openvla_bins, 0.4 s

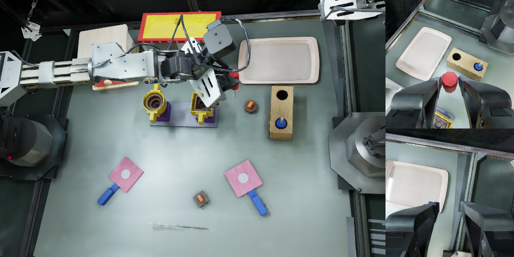R 331 -241 707, 13 -9 99, 98 -15 -14, 26. L 89 -115 722, 78 -3 63, 35 85 -39, 23. Camera 854, -18 -34 -92

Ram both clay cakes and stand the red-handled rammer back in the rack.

128 128 128 128 128 128 105 197 127 141 132 139 141 41
